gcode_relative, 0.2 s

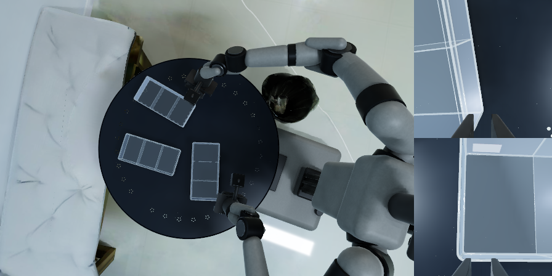R 532 -137 86, 16 57 -80, 98 -17 7, 11. L 312 151 83, 26 -18 -95, -96 -15 -24, 9. Camera 419 40 1216, 2 -5 -100, -94 -34 0

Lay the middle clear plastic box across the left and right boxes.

T1 G91 G1 X-6.4 Y8.0 Z2.1 A0.0 B-2.1 C2.1 S9.2
T2 G91 G1 X3.0 Y4.4 Z1.2 A-1.1 B-1.3 C0.0 S10.3
